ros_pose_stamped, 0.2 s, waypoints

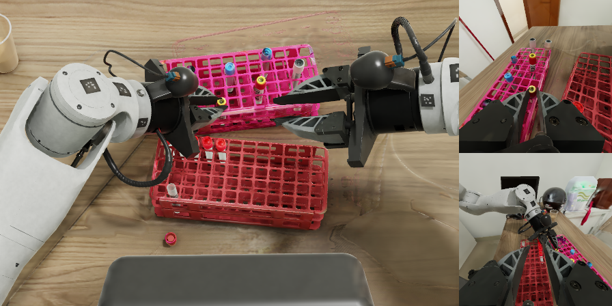R 381 -59 228, 16 89 -42, 98 -18 0, 30. L 479 20 83, 42 -66 -62, -90 -42 -15, 14. Camera 6 -4 859, 45 1 -89, 0 -100 -1
right_pose: {position: {x: 0.3806, y: -0.0589, z: 0.2280}, orientation: {x: -0.646, y: -0.541, z: -0.413, w: 0.346}}
right_gripper: {position: 0.0297}
left_pose: {position: {x: 0.4791, y: 0.0198, z: 0.0835}, orientation: {x: 0.742, y: -0.511, z: 0.399, w: 0.172}}
left_gripper: {position: 0.0145}

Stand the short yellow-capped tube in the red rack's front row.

right_pose: {position: {x: 0.3807, y: -0.0589, z: 0.2280}, orientation: {x: -0.646, y: -0.540, z: -0.414, w: 0.345}}
right_gripper: {position: 0.0304}
left_pose: {position: {x: 0.4819, y: 0.0200, z: 0.0868}, orientation: {x: 0.750, y: -0.507, z: 0.383, w: 0.184}}
left_gripper: {position: 0.0000}
